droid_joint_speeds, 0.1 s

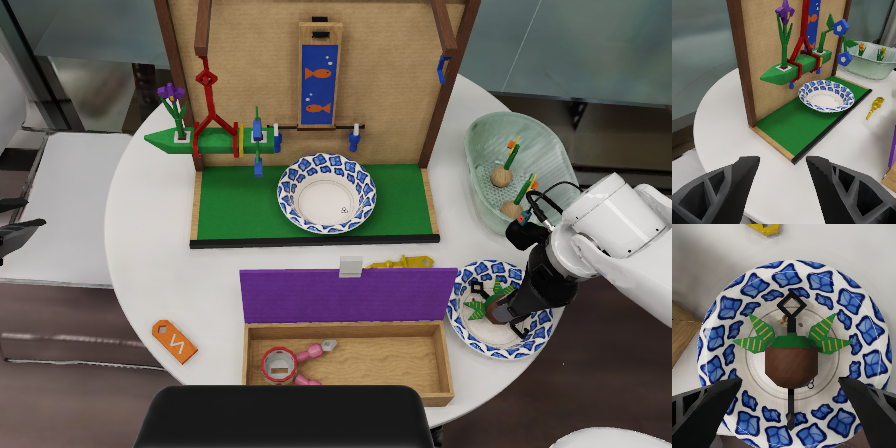R joints -26 -7 7 -106 60 59 23, 340 -345 84, 15 14 -98, 57 -82 -3, 63. L joints -3 21 13 -114 -67 14 -37, 387 312 271, 63 -61 -47, -69 -72 0, 30. Camera 3 -3 847, 53 -8 -84, -6 -100 6

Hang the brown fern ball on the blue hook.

[-0.16, -0.20, -0.06, 0.14, 0.22, -0.06, -0.40, 0.09, 0.00, 0.00, 0.00, 0.00, 0.00, 0.00, 0.00, 0.56]
